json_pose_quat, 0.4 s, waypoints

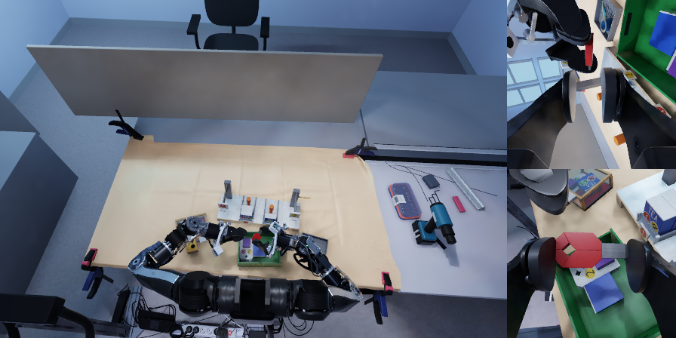R 266 -10 164, 32 87 -38, 89 -41 -21, 61. L 258 53 184, -3 -92 -38, -10 38 -92, 22. Camera -143 1 1255, 55 2 -83, 5 -100 1
{"right": {"position": [0.266, -0.010, 0.164], "rotation": [0.370, -0.729, -0.397, -0.418], "gripper": 0.061}, "left": {"position": [0.258, 0.053, 0.184], "rotation": [0.040, 0.031, -0.830, 0.556], "gripper": 0.022}}

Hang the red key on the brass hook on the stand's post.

{"right": {"position": [0.301, -0.063, 0.231], "rotation": [0.306, -0.794, -0.266, -0.452], "gripper": 0.051}, "left": {"position": [0.254, 0.106, 0.176], "rotation": [0.096, 0.294, -0.760, 0.571]}}
